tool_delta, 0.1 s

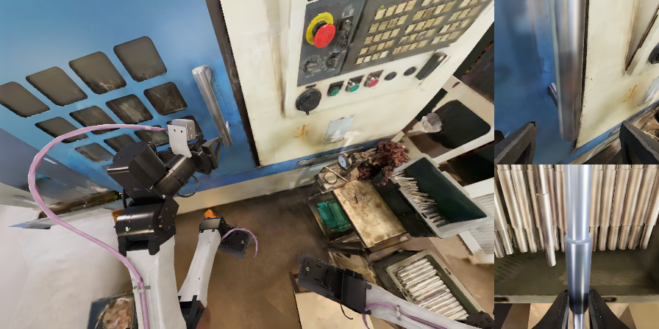R 548 783 -249, -8 100 -4, 38 0 -92, 13. L -164 339 243, 38 32 87, 92 -13 -36, 59. Camera 890, -16 89 42, 98 17 0

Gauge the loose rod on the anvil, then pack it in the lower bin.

R506501497501504500487 L500500500500500500501
